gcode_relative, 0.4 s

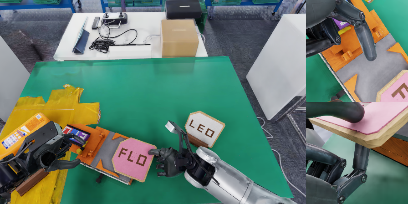R 386 -20 90, 9 99 -9, 2 -9 -100, 9, tips 65 132 53, 53 120 138, 33 95 74, 11 104 76, -11 113 68. L 361 201 193, -5 -87 -49, -100 3 4, 48, tips 52 -122 99, 2 -146 152, -10 -96 73, -31 -98 75, -50 -97 68. Camera 153 -23 734, 59 -2 -81, -2 -100 1

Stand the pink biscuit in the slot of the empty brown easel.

T1 G91 G1 X0.0 Y0.0 Z0.0 A0.0 B0.0 C0.0 S7.9
T2 G91 G1 X-17.8 Y-38.3 Z13.7 A-18.2 B14.9 C12.2 S36.4
T2 M100 (thumb) -2.2 -2.4 -4.3
T2 M100 (index) 0.8 5.4 -1.5
